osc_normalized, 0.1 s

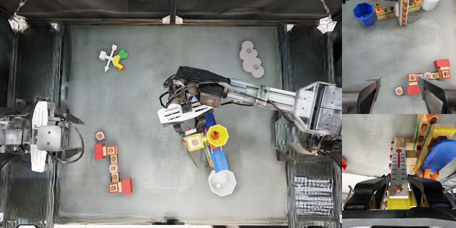R 8 -51 169, -50 -14 -85, 29 -96 -1, 32. L -6 236 270, 0 -57 -82, -100 0 0, 55. Camera -8 10 864, 10 -1 -100, 1 -100 1

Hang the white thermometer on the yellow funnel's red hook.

[-0.001, 0.002, -0.004, 0.000, 0.000, 0.000, 0.40, 0.000, 0.000, 0.000, 0.000, 0.000, 0.000, -0.83]
